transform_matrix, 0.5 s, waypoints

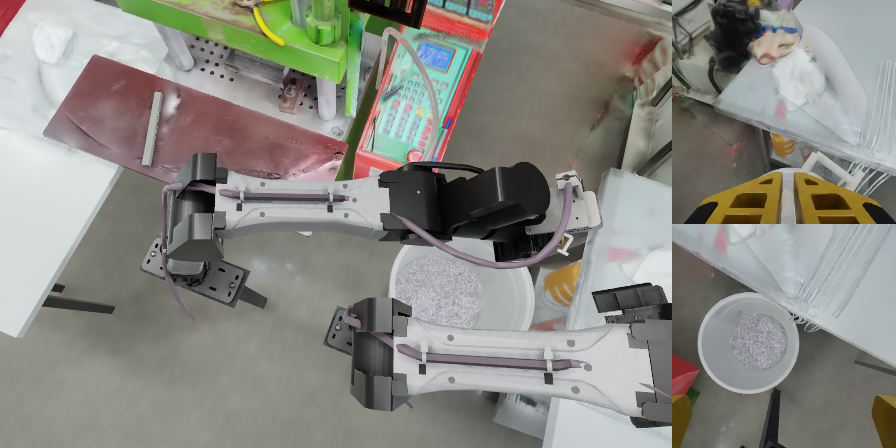R 101 -464 306, 23 -41 -89, -86 -50 1, 94. L 229 -345 284, 35 -83 -43, -92 -39 -1, 4. Camera -20 -116 827, 25 10 -96, 36 -93 0
right matrix: 0.451 -0.863 0.227 0.101 -0.762 -0.505 -0.406 -0.464 0.465 0.011 -0.885 0.306; gripper: 0.094
left matrix: 0.164 -0.921 0.354 0.229 -0.400 -0.390 -0.829 -0.345 0.902 -0.006 -0.433 0.284; gripper: 0.004

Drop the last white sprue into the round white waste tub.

right matrix: 0.453 -0.862 0.227 0.101 -0.761 -0.507 -0.406 -0.464 0.465 0.011 -0.885 0.306
left matrix: 0.166 -0.919 0.359 0.229 -0.400 -0.395 -0.827 -0.345 0.901 -0.006 -0.433 0.284; gripper: 0.043
